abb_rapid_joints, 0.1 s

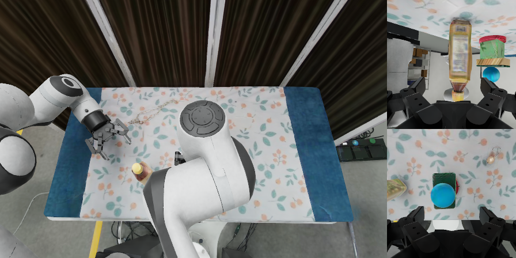R joints 8 -15 26 -141 8 127 -24, 371 5 253, 1 0 -100, 12 -99 0, 85. L joints 32 41 -9 -99 -22 70 -69, 405 308 147, -63 -73 -27, 76 -64 -5, 85. Camera 231 -10 864, 38 8 -92, 15 -99 -3
T_ROB_R: MoveAbsJ [7.9,-15.3,26.1,-141.0,8.0,127.2,-23.8], vmax, fine, tool0;
T_ROB_R: g_MoveTo 84.9;
T_ROB_L: MoveAbsJ [32.3,41.1,-9.3,-98.5,-21.8,70.1,-68.8], vmax, fine, tool0;
T_ROB_L: g_MoveTo 84.9;

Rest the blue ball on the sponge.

Stop;
